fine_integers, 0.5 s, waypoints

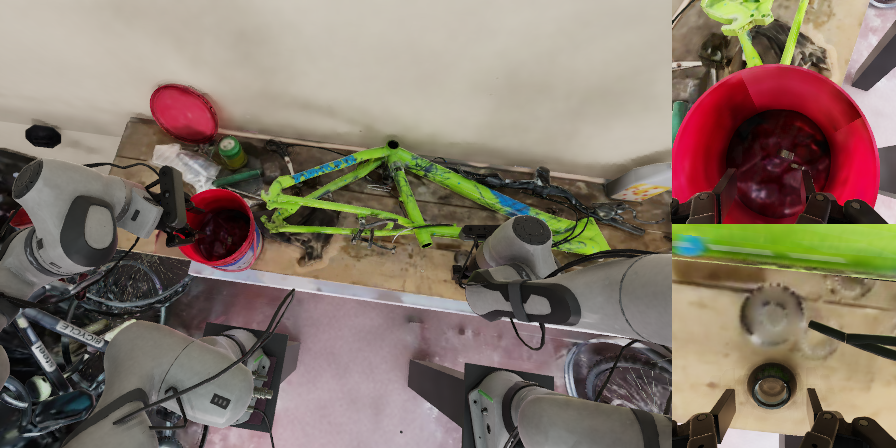R 296 -245 29, -12 -3 -99, 15 -99 1, 62. L 299 456 207, 14 -38 -91, -94 -35 1, 55. Camera 103 100 1007, 29 4 -96, 15 -99 0
29577,-24486,2867,31046,2351,-1941,6226,29945,45608,20743,23515,-16266,4909,5540

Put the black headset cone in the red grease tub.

29478,-24502,1532,31153,2238,-2196,5587,30366,57269,27595,23427,-16312,4913,5594
